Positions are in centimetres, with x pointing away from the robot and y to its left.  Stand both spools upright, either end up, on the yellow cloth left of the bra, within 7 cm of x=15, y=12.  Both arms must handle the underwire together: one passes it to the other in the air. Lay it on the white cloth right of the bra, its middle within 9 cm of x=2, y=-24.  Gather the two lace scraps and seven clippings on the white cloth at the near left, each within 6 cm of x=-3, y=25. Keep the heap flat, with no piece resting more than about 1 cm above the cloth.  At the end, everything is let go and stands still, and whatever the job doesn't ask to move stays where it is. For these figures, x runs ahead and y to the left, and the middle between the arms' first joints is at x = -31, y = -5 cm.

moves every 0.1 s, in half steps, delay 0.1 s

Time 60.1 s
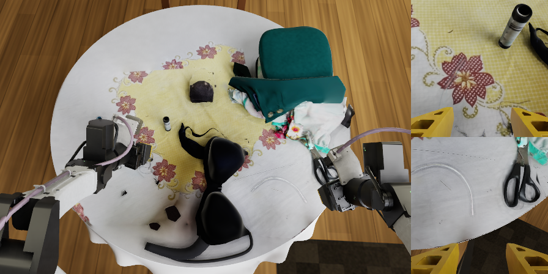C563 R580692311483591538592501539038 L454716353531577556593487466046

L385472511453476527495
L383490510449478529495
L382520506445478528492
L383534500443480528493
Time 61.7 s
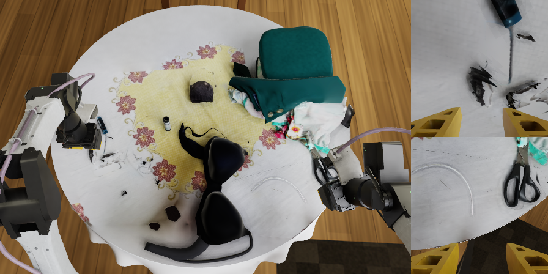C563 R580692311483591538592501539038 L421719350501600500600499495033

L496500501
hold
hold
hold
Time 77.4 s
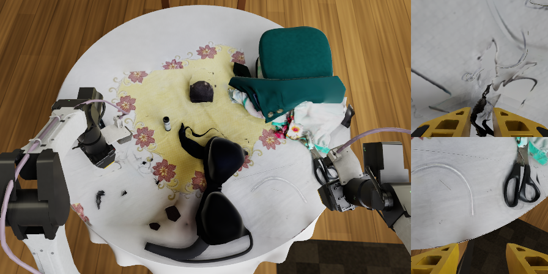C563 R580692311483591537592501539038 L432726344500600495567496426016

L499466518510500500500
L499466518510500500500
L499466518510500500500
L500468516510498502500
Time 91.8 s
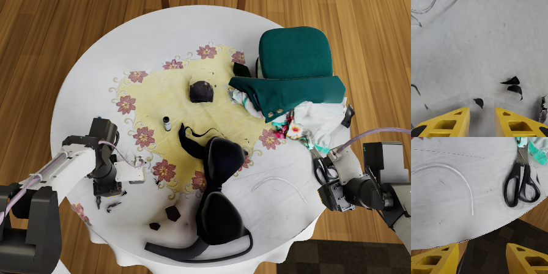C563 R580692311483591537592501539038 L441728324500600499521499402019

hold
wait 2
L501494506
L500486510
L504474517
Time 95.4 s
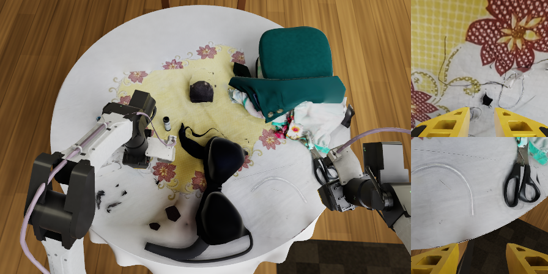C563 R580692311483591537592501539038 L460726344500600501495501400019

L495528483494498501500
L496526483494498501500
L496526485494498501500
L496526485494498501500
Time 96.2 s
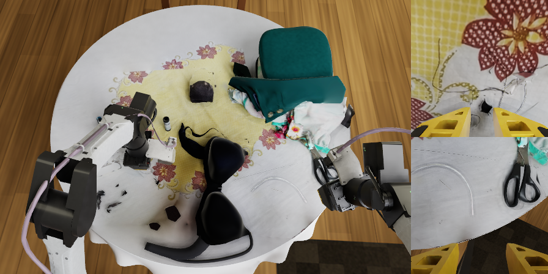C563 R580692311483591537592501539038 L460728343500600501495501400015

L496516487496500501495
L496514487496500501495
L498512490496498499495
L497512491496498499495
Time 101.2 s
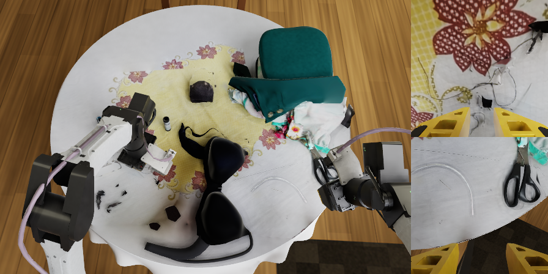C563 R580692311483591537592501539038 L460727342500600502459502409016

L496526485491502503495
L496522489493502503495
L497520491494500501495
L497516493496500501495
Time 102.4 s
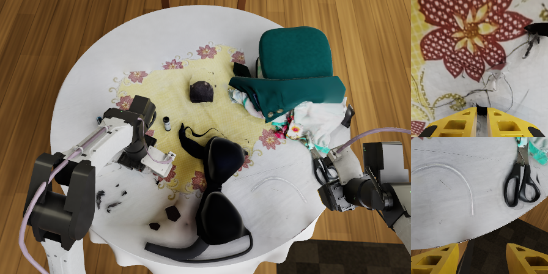C563 R580692311483591537592501539038 L460728342500600501458501409005

L500476500
L500466502
L501460508
L505454519506500499500
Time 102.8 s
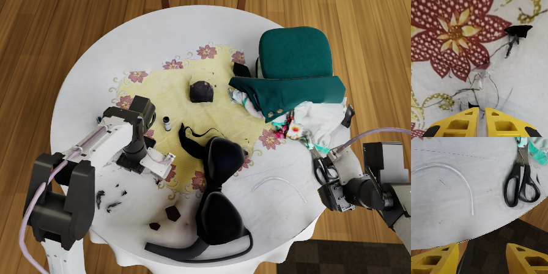C563 R580692311483591537592501539038 L460727339499600496458496409004

L505458521509500497500
L505464521509500497500
L505470519509500497500
L505470519509500497500
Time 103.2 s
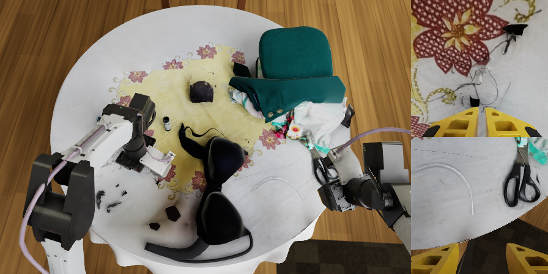C563 R580692311483591537592501539038 L460725340499600496458496409004

L505470517509500497500
L505470517509500497500
L506474515506500499500
L502478510
L501484506
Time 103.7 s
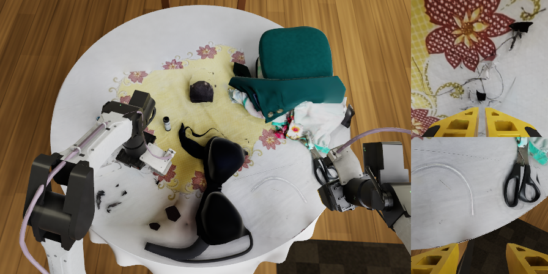C563 R580692311483591537592501539038 L460723342499600498458498409004

L500490502
L500490500
L500492500
L500494502
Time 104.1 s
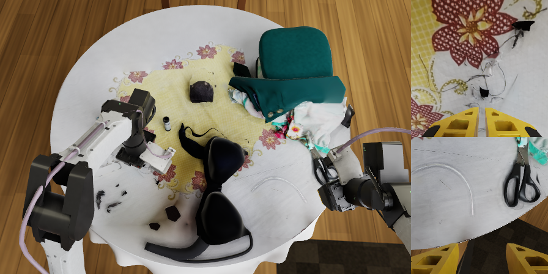C563 R580692311483591537592501539038 L460722342500600499458499409004

hold
hold
hold
L498508498507496497520
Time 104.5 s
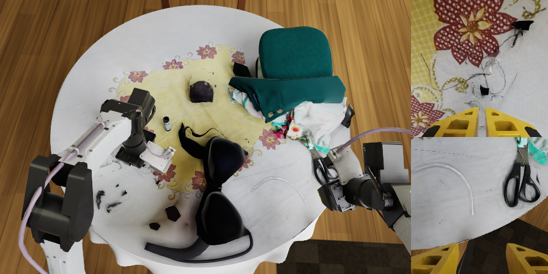C563 R580692311483591537592501539038 L460721342500600499458499409008

L495514495511494496520
L494524485511494496510
L491532478505492497500
L491540480498492498500
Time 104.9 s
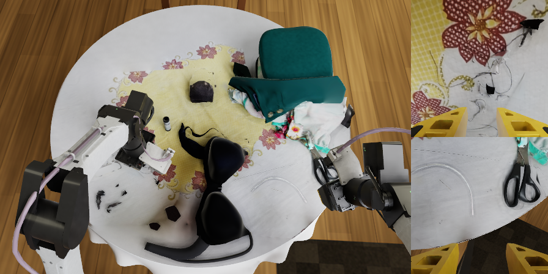C563 R580692311483591537592501539038 L460723342502600507458508409023

L493544483496494499500
L494540485496494499500
L493540483494494499500
L493538483492494499500
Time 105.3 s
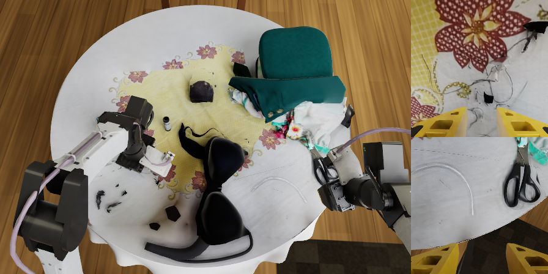C563 R580692311483591537592501539038 L460725342502600509459509409023

L492536485492496499500
L492534485492496499500
L493536483492496501500
L493536483492496501500
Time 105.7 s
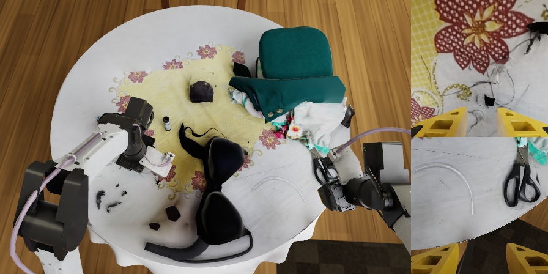C563 R580692311483591537592501539038 L461725342503600510459510409023

L493536483492496501500
L493536481490496500495
L493534481490496500495
L493534483490496500495
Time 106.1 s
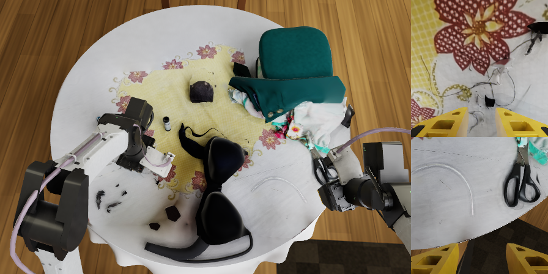C563 R580692311483591537592501539038 L461726342503599510459510409019

L493534481490496500495
L492532485492496501495
L494528489492496501495
L495520493494498499495
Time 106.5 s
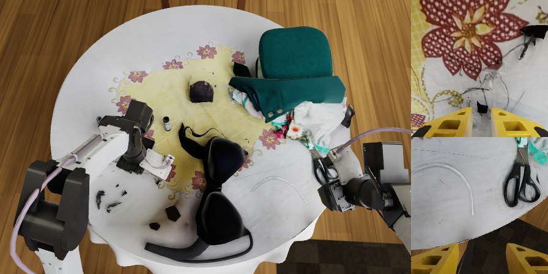C563 R580692311483591537592501539038 L460729341502600507460507409012

L499510496498498500495
L498508498
L498508498
L498506498
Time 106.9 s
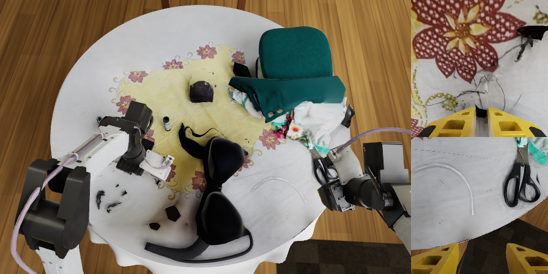C563 R580692311483591537592501539038 L460729340503600506461507408008

L498506498
L500500500
L502494502
L502486502
L501480504
L503468507
L502456510
L505450517
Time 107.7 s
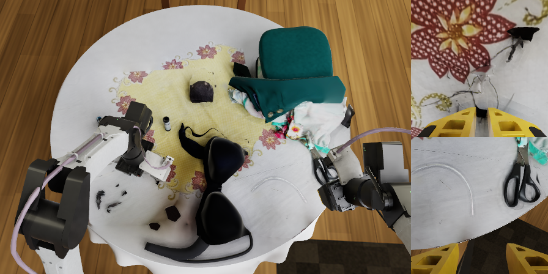C563 R580692311483591537592501539038 L459727339502600503461503408008

L507446521509502497500
L505452519509502497500
L505458519510502498500
L505460519510502498500
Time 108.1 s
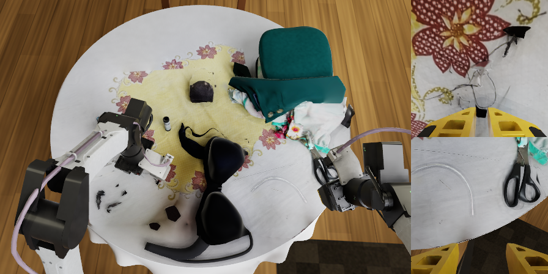C563 R580692311483591537592501539038 L459726339502600502461503408008

L505460519510502498500
L505462519510502498500
L505462519510502498500
L504466517509502497500
L502472510509502497500
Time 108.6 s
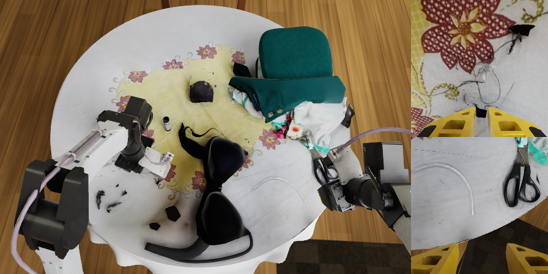C563 R580692311483591537592501539038 L460724340502600504461504408008

L501480508
L502492502
hold
hold
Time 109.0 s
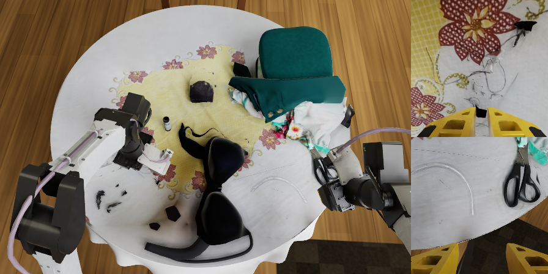C563 R580692311483591537592501539038 L460721341503600507461507408008

L500504498
L500504498
L500504498
L498504498
L498504498
L498504498
L499504496
L498504498
L498504498
L499504496
L501504496
L501504496
L501504496
L488504486496494501500
L478504474496488501500
L445502447494474501500
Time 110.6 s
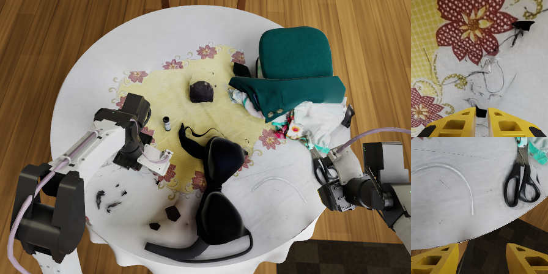C563 R580692311483591537592501539038 L457723338502600503463504407008

L420494425493460503500
L411488422496454501500
L413488424498452502500
L432506441497462504500
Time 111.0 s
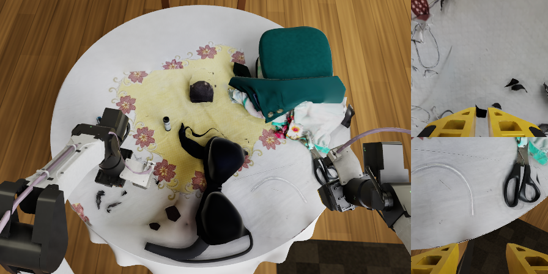C563 R580692311483591537592501539038 L444722325501600499482499402008

L450518458499470504500
L472528482502482502500
L485528492502488502500
L494520501502494502500
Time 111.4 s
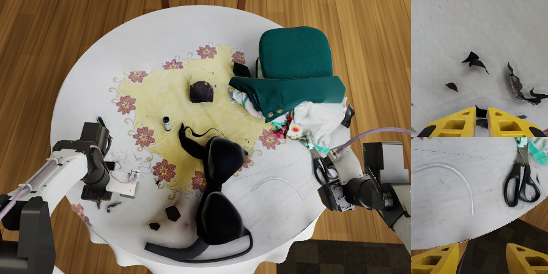C563 R580692311483591537592501539038 L438726320501600499493499400008

L496518501
L496516499
L496516497
L496516497497496504512
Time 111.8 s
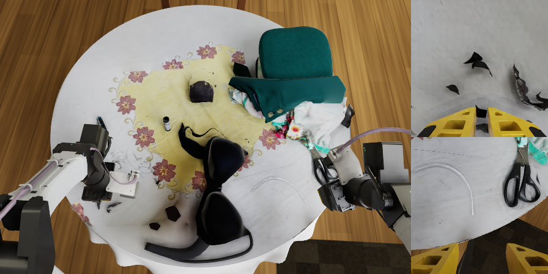C563 R580692311483591537592501539038 L438726320501600500493500400010

L496514499497496504512
L496514497497496504507
L496514497
L496514497
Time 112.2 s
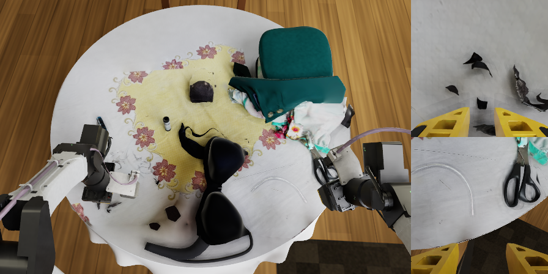C563 R580692311483591537592501539038 L438727320501600500494500400019

L496512497
L496510497
L498504500
hold
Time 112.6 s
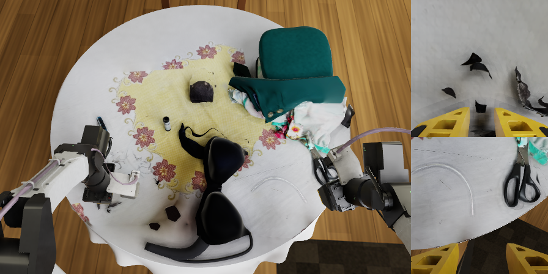C563 R580692311483591537592501539038 L438728320500600499495499400019

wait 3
L503494505
L502486510
L504472517
L504458525
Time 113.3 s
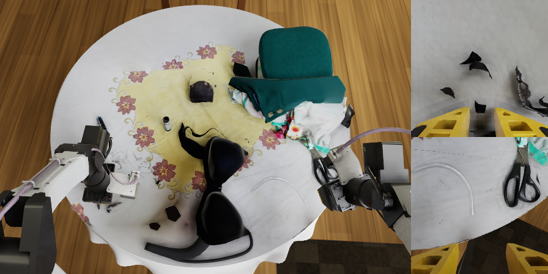C563 R580692311483591537592501539038 L438727319499600497495497400019

L502450551506502499500
L497446570506506499500
L491458610506512499500
L485472637504518499500
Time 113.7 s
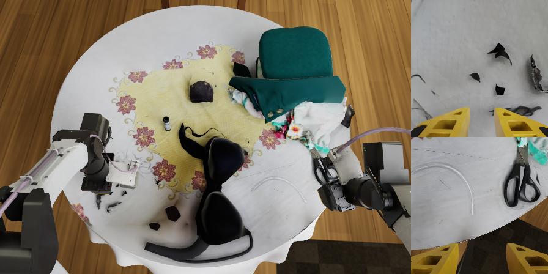C563 R580692311483591537592501539038 L438721329499600498494498400019

L477484652504522499500
L473486650504524499500
L478484628504522499500
L481484610506522499500
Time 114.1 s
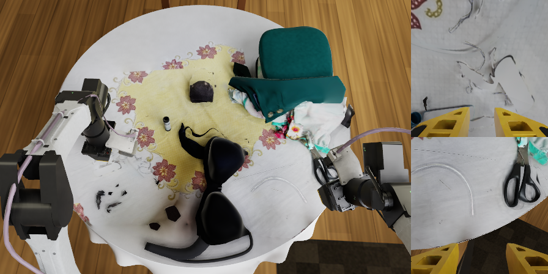C563 R580692311483591537592501539038 L435720353500600497485497401019

L486486577504516499500
L488486555504514499500
L490488529504508499500
L491488517504506499500
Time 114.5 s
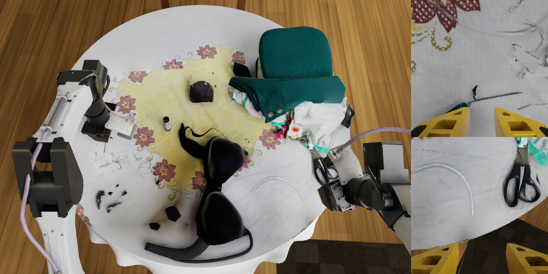C563 R580692311483591537592501539038 L434720362500600498479498402019

L492490511
L492490511
L493490509
L493492507
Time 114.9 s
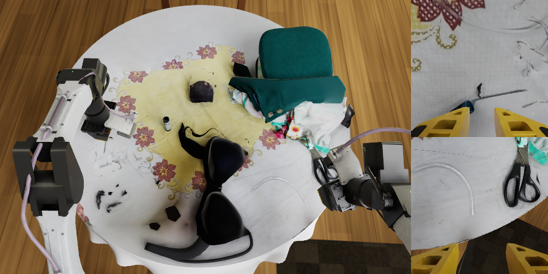C563 R580692311483591537592501539038 L434719363500600499479499402019

L493492505
L497496504
hold
hold
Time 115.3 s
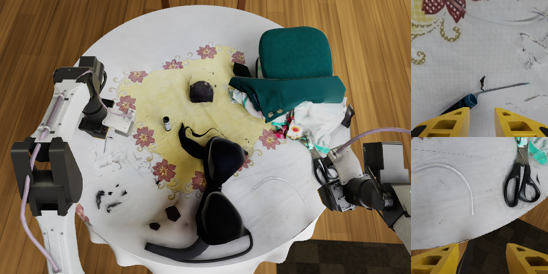C563 R580692311483591537592501539038 L433719364500600500478500402019

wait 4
L502510498502500498500
L501522494504500499500
L500536488
L500534484502500498500
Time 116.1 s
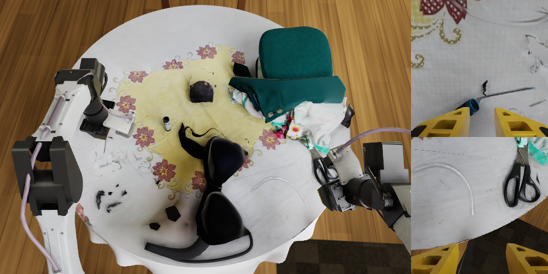C563 R580692311483591537592501539038 L433724363500600499478500403019

L499522492
L499516492
L499506496
L499504494
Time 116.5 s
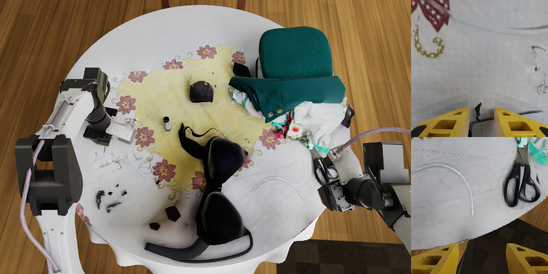C563 R580692311483591537592501539038 L433729363500600500478500403019

L499502494
L499504494
L499506494
L499506494
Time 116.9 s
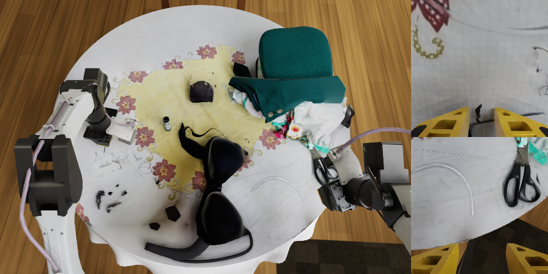C563 R580692311483591537592501539038 L433729363500600501478501403018

L499508494
L499508494
L499508494502500500495
L499508494502500500495
L499508494502500500495
L499508492500500500495
L499508492500500500495
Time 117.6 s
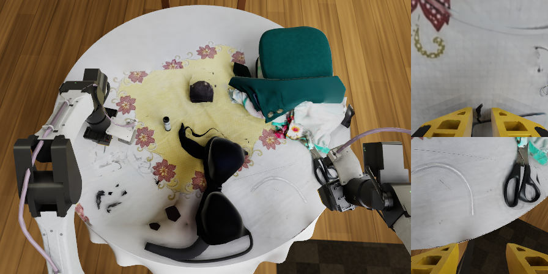C563 R580692311483591537592501539038 L433729363500600502478502403012

L499508494500500500495
L499508492498500500495
L499508494
L501508494
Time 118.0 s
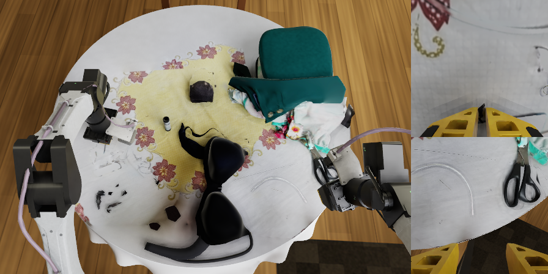C563 R580692311483591537592501539038 L433729363500600502478502403004

L499508494
L499508494
L501506494498500500508
L499506494
L499506494
L499506494
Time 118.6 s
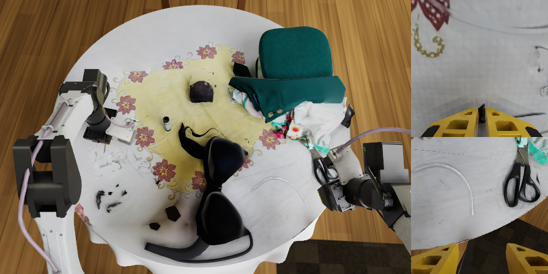C563 R580692311483591537592501539038 L433729363500600502477502403004

L501500496
L500494498
L500486498
L500480500
L501468504
L501456506
L500452514
L500452514506500499500
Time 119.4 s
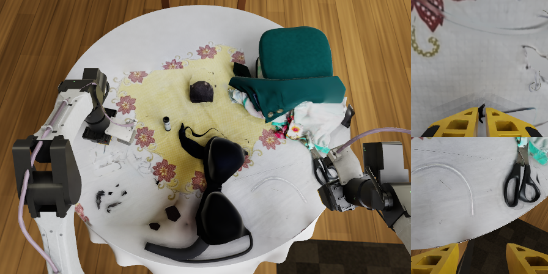C563 R580692311483591537592501539038 L433726362500600500477500403004

L500460512506500499500
L500466512508500499500
L500470512506500501500
L500468512506500501500
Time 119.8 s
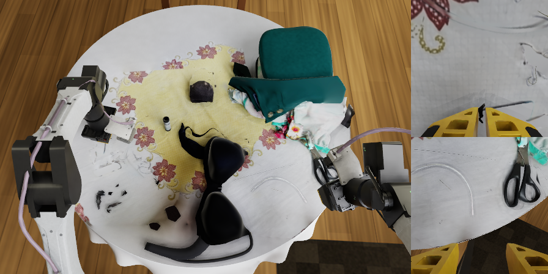C563 R580692311483591537592501539038 L433725362501600500477500403004

L500470512506500501500
L498472512506500501500
L499478508506500501500
L499482506
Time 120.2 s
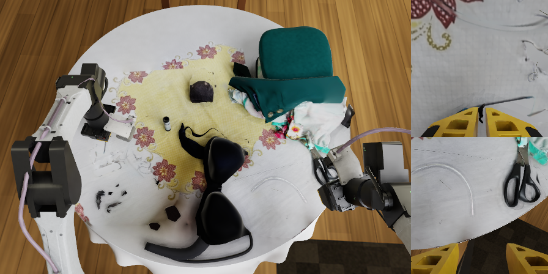C563 R580692311483591537592501539038 L433723363501600501477501403004

L499484504
L499484504
L499486504
L499486504
L500488502
L500490502
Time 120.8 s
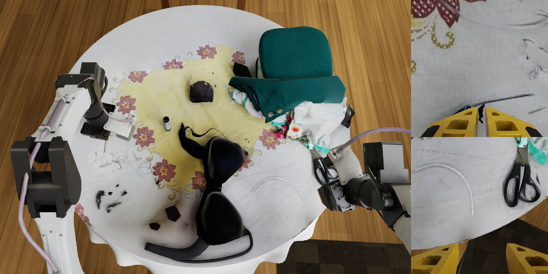C563 R580692311483591537592501539038 L433722363501600502477502403004

L500494500
hold
hold
hold
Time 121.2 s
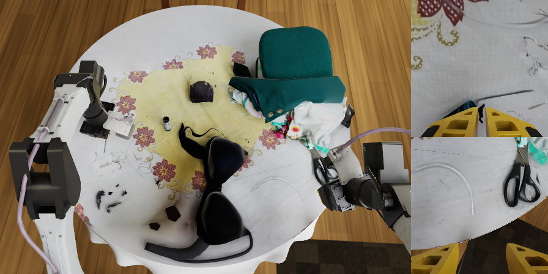C563 R580692311483591537592501539038 L433721363500600503477503403004

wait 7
L502504484498498500500
L503504470498496500500
L507504428496490499500
L511502401498486500500
L515502373496480499500
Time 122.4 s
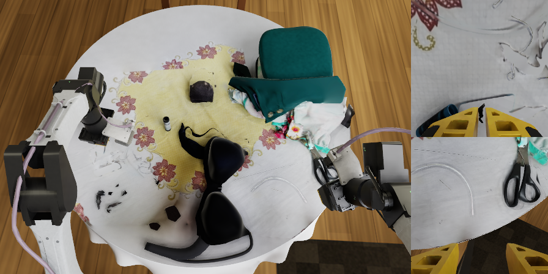C563 R580692311483591537592501539038 L433721353500600501480501402004

L515502363496478499500
L520508372496478501500
L520512384496480501500
L515524415496484499500
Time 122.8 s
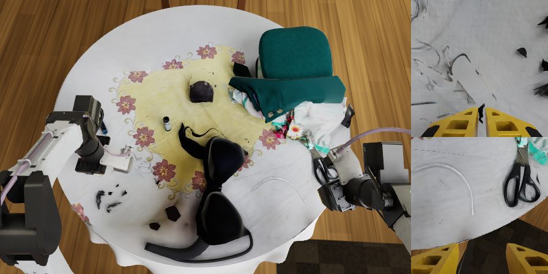C563 R580692311483591537592501539038 L435720330500600500491500400004

L510536437496486499500
L507544465496492499500
L508544477494494499500
L508536489
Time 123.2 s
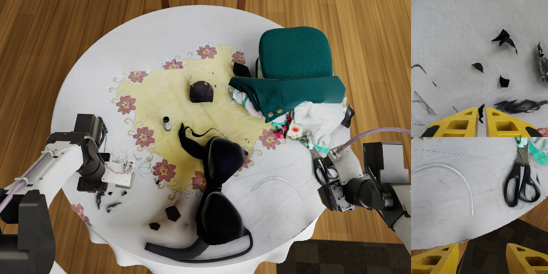C563 R580692311483591537592501539038 L435723325500600501495501400004

L506534489
L506532487494500501500
L506532485492500501500
L506530487492500501514
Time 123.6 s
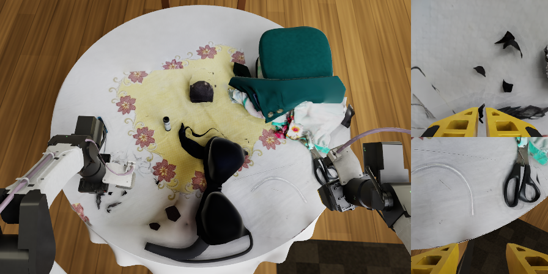C563 R580692311483591537592501539038 L436724326500600502495502400007

L506528487492500501512
L506530487492500501506
L506530487492500501500
L504530484492500499500
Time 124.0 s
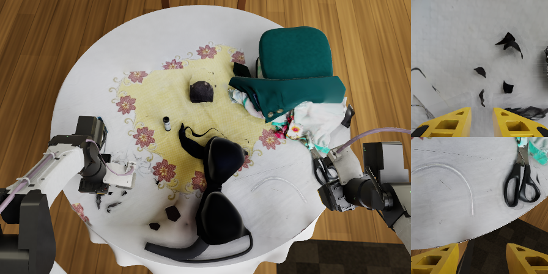C563 R580692311483591537592501539038 L436725326500600503495503400016

L502526484490498498500
L502518490492498499500
L503508496
L503506496
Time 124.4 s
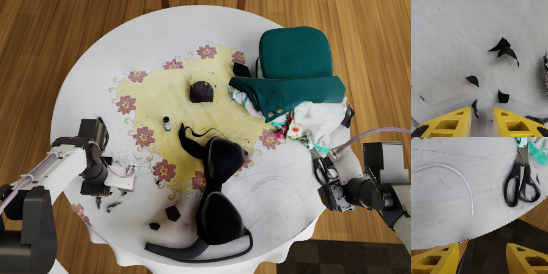C563 R580692311483591537592501539038 L436727324500600500496500400016

L503506496
L503506496
L504498503
L505492507
L506480515
L505468519
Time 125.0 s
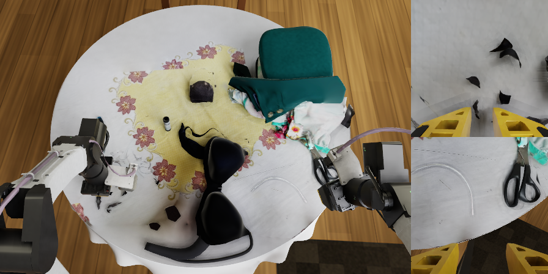C563 R580692311483591537592501539038 L436727324499600498496498400016

L519454523504506499500
L530444529508508499500
L571450527509524497505
L604460524509538497505
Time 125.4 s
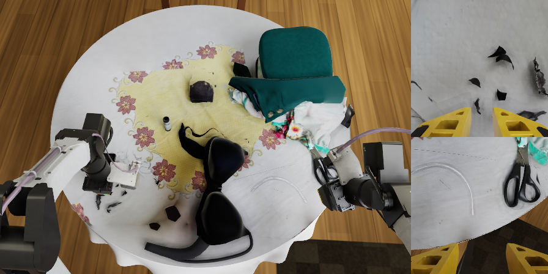C563 R580692311483591537592501539038 L441723325499600496491496401018

L627468519509546497507
L629476514507548497500
L609480513505542497505
L591480514505536497500
